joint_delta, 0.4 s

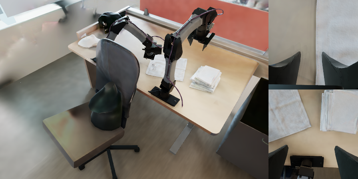R joints -11 86 110 -88 -6 -9, 277 -352 305, 44 2 -90, -1 -100 -3, 87. L joints -61 119 82 -49 -45 -78, 273 19 36, 64 30 -70, 36 -93 -8, 40. Camera -783 -674 965, 53 44 -73, 63 -78 -1

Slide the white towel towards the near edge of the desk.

L497504519507481488499
